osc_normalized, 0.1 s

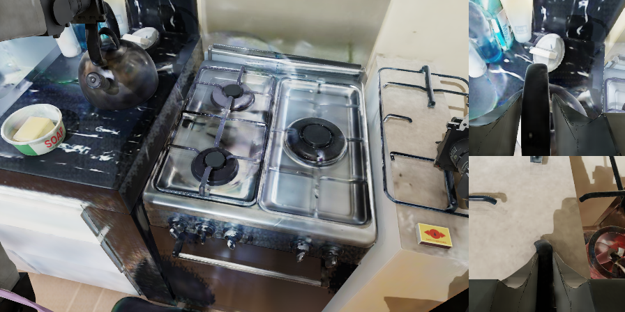R 396 -420 17, 90 -24 -37, -25 -97 2, 14. L 609 331 209, 96 4 -27, 4 -100 -2, 31. Camera -80 8 548, 64 3 -77, 3 -100 -1

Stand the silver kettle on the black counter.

[0.001, -0.002, 0.005, -0.004, -0.001, 0.004, 0.09, 0.001, 0.001, 0.005, 0.001, -0.007, 0.001, -0.50]
